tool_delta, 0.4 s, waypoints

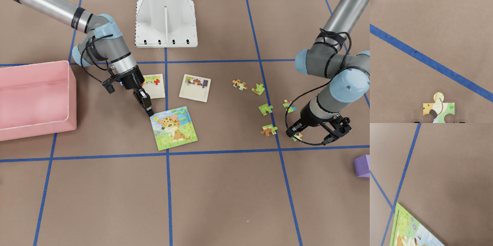R -95 798 401, 41 71 -58, -41 71 58, 0. L 434 797 339, 0 100 0, -83 0 -55, 52. Camera 815, 4 91 41, 100 -4 0

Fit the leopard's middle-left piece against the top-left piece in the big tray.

R500500500500500500499 L507500506500500500499
